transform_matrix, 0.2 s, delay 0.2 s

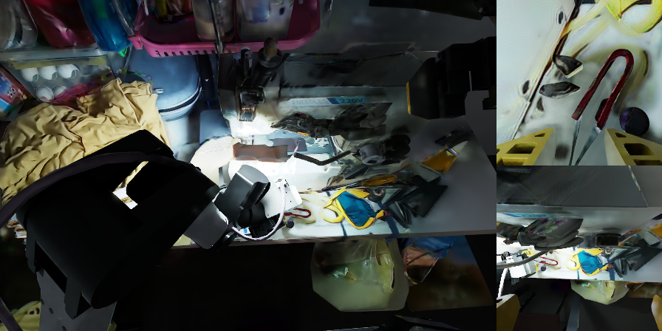R 272 -269 400, 48 1 -88, 3 -100 0, 94. L 287 -98 19, 30 -65 -69, -94 -34 -9, 32. Camera 57 2 639, 49 -6 -87, -7 -100 3
right matrix: 0.875 0.027 0.483 0.272 0.026 -1.000 0.010 -0.269 0.483 0.004 -0.876 0.400; gripper: 0.094
left matrix: 0.179 -0.937 0.300 0.287 -0.676 -0.339 -0.655 -0.098 0.715 -0.086 -0.694 0.019; gripper: 0.032

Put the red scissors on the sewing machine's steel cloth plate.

left matrix: 0.186 -0.934 0.306 0.289 -0.674 -0.348 -0.651 -0.100 0.715 -0.085 -0.694 0.011
